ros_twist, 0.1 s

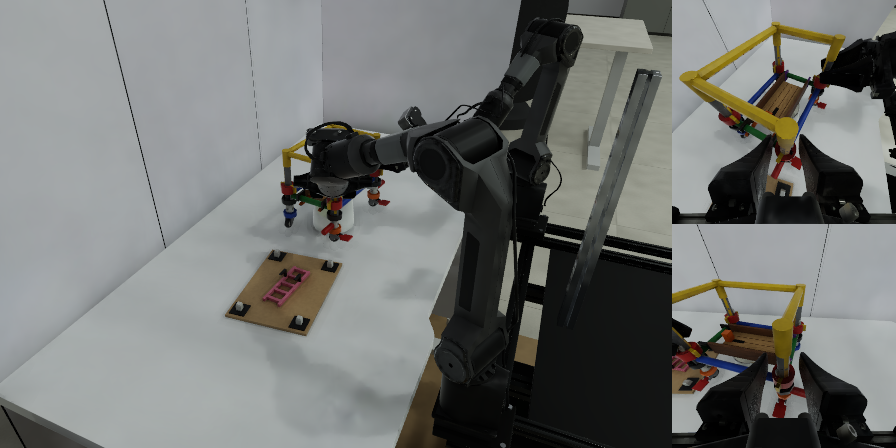R 305 -135 147, 93 11 -35, 11 -99 -1, 39. L 330 36 150, 28 -71 -65, -93 -37 1, 34. Camera -31 842 643, 34 -77 -55, -91 -41 0

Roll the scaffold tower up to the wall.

right_twist: {linear: {x: 0.001, y: 0.001, z: 0.011}, angular: {x: 0.00, y: 0.00, z: 0.00}}
right_gripper: {position: 0.000}
left_twist: {linear: {x: -0.006, y: -0.012, z: -0.001}, angular: {x: 0.00, y: 0.00, z: 0.00}}
left_gripper: {position: 0.000}
